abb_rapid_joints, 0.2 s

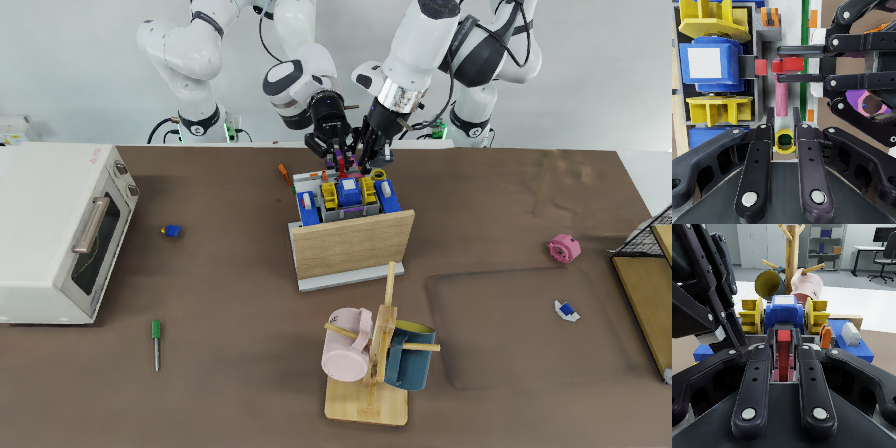R joints -33 -76 89 -153 12 196 68, 416 0 237, 97 19 -13, 19 -98 1, 17. L joints -38 -11 -6 -124 -13 126 47, 414 51 234, 6 -26 -96, -98 -19 -1, 19. Camera 1031 -35 884, -58 3 -81, 1 100 2
T_ROB_R: MoveAbsJ [-33.5,-76.4,89.2,-153.0,12.1,195.6,67.5], vmax, fine, tool0;
T_ROB_R: g_MoveTo 17.5;
T_ROB_L: MoveAbsJ [-38.2,-11.0,-6.5,-124.3,-13.3,126.4,46.8], vmax, fine, tool0;
T_ROB_L: g_MoveTo 18.6;

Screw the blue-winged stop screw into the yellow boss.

T_ROB_R: MoveAbsJ [-32.4,-76.6,89.0,-153.6,12.2,195.0,67.5], vmax, fine, tool0;
T_ROB_R: g_MoveTo 18.1;
T_ROB_L: MoveAbsJ [-36.1,-15.2,-5.7,-122.3,-11.9,119.0,42.0], vmax, fine, tool0;
T_ROB_L: g_MoveTo 18.3;
